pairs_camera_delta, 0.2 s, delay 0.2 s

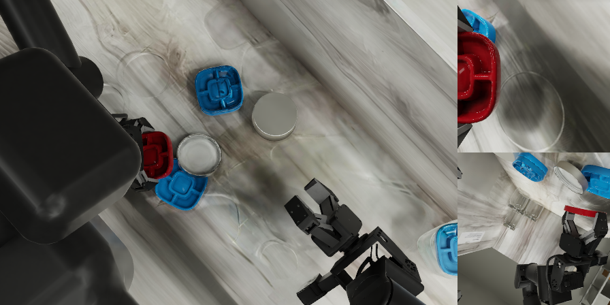R 106 53 1009, -68 -72 13, -37 19 -91, 107. L -145 9 1169, 40 13 91, -9 -98 18, 89. Camera 1201, 0 -17 -99

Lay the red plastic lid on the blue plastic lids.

R: position x=+0 y=+0 z=+0 rotation rx=+0.0 ry=-0.1 rz=+0.0 | L: position x=+13 y=-17 z=-11 rotation rx=-0.2 ry=-2.5 rz=-0.6 grip=-15
